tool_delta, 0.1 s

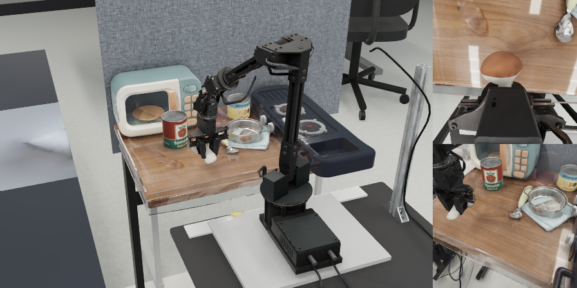R -24 653 1107, -2 100 4, 91 0 42, 18. Camera 729, 0 50 87, 100 1 0

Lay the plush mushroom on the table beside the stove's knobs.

R500522499500500501482
